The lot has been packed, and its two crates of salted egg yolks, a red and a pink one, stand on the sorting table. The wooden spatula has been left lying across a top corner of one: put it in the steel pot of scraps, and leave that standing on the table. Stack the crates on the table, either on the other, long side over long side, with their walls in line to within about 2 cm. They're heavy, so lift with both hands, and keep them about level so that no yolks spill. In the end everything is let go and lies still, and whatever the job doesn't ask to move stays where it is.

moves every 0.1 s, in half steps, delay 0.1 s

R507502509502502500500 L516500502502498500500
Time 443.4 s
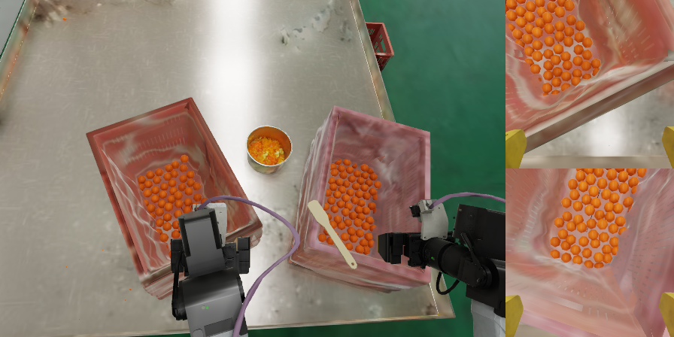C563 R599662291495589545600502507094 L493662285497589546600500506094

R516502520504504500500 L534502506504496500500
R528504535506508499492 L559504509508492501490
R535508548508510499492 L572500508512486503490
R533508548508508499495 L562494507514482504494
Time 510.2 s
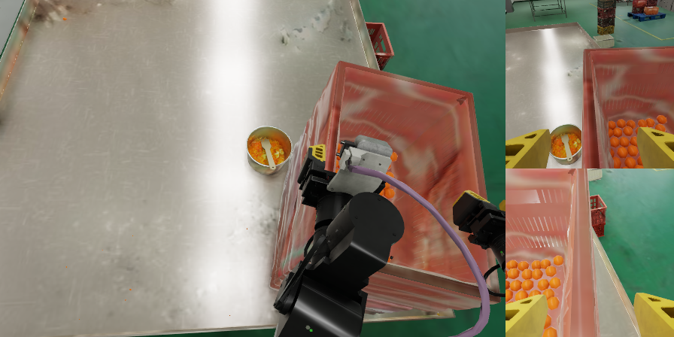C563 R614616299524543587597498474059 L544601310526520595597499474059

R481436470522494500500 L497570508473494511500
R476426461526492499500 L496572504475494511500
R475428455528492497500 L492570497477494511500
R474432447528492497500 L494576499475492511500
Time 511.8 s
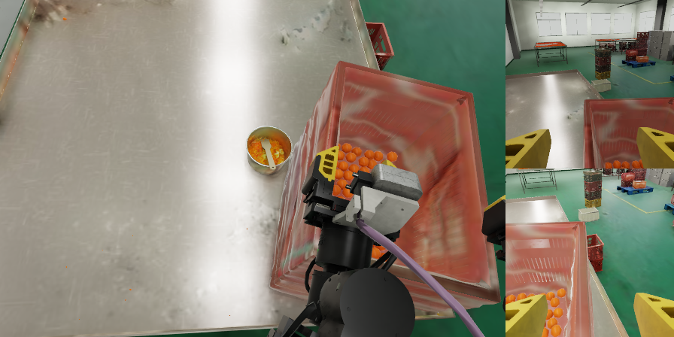C563 R613599291527519594596498473059 L541580298527492596596498472059

R479498486502490504500 L514648556443492520500
R480498484502490504500 L514648556443492520500
R480498484502490504500 L514648556443492520500
R479498486502490504500 L514648556445492520500
R500500500500500500500 L500500500500500500500
L500500500500500500500
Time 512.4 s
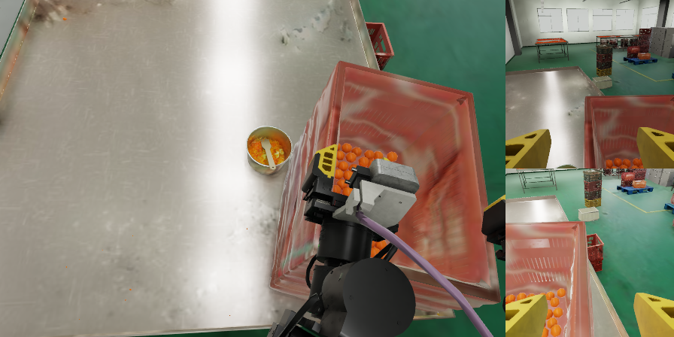C563 R613599291528519594596498472059 L541583301526495596596497474059

L497496494
R491500493 L500530502487500507500
R487498489 L508560519477500511500
R487498487 L513578528470500515500
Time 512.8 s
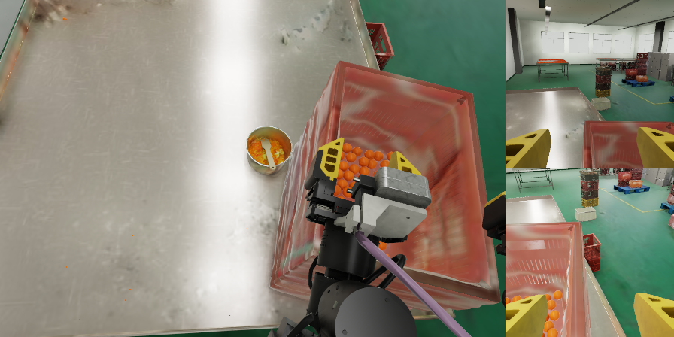C563 R614599293529520594596497470059 L539572296525479594596494473059

R487498487 L513584530466498516500
R487498489 L515586532466498518500
R487498489 L515588532466500518500
R487498487 L515588532466500518500
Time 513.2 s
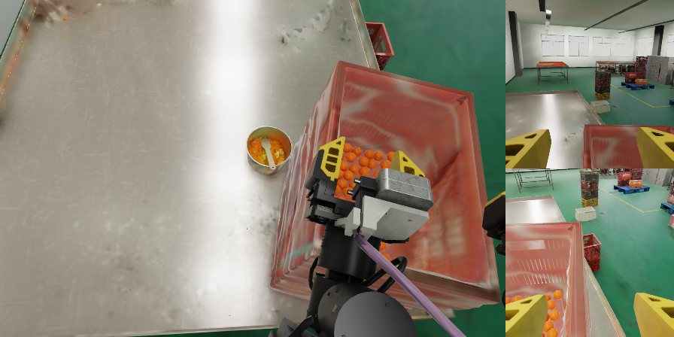C563 R614599293529520594596497470059 L539571296525477594596493473059

R487498487 L515590532464500518500
R487498489500494500500 L515590532464500518500
R487498489500494500500 L515590532464500518500
R487498489500494502500 L517590532464500518500
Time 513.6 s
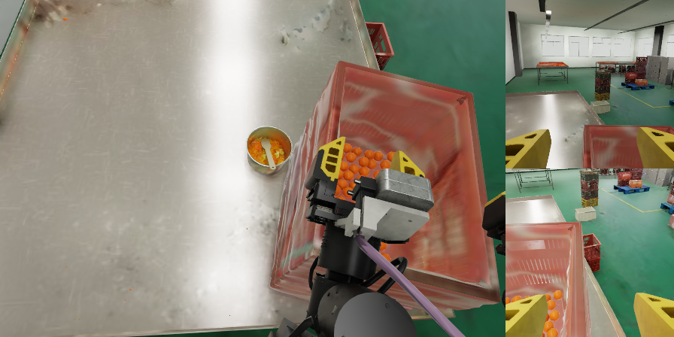C563 R614599293529520594596497470059 L539570296525477594596493473059

R487498487502494502500 L517590532464500518500
R487498487502494502500 L516592534464500518500
R487498489500494500500 L514592534464498518500
R487498489500494500500 L516592536464498518500
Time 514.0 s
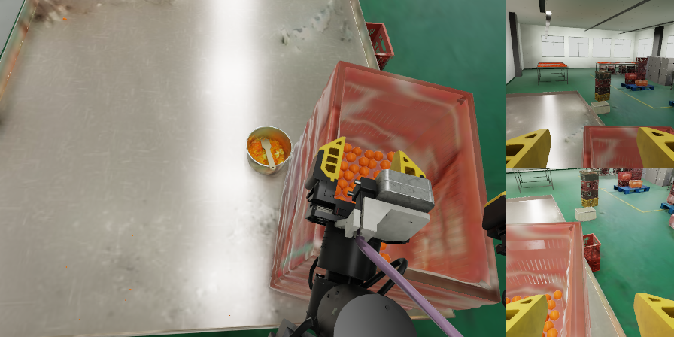C563 R614599293529520594596497470059 L539570295525477594596493473059

R487498487500494500500 L516592534464500518500
R487498487502494502500 L516592534464500518500
R487498489502494502500 L516592534464500518500
R487498489502494502500 L516592534464500518500
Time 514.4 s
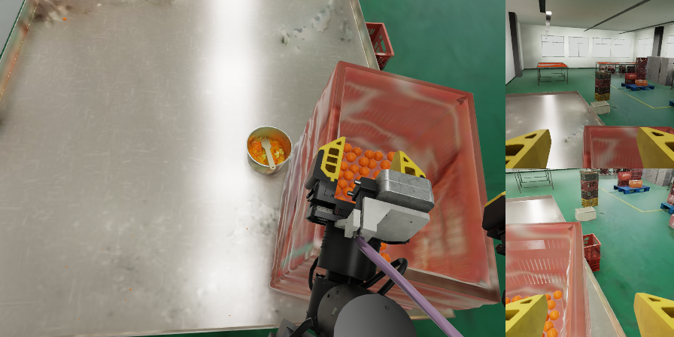C563 R614599293529520594596497470059 L539570295525477594596493473059

R487496487500494500500 L516592536464498518500
R487498487500494500500 L516592536464498518500
R487498487500494502500 L514592536464498518500
R487498487500494502500 L516592536464500518500
R487498487500494502500 L516592534464500518500
R487498487500494500500 L516592534464500518500
R487498487500494500500 L516592534464500518500
R487498487500494502500 L516592536464498518500
R487498487500494502500 L516592534464498518500
R487498487500494502500 L516592534464498518500
R487498487500494502500 L516592534464500518500
R487498487500494500500 L514592536464500518500
R487498487500494500500 L514592536464500518500
R487498487500494502500 L516592534464500518500
R487498487500494502500 L516592534464500518500
R487496487502494502500 L516592534464500518500
R487498487500494500500 L516592534464500518500
done
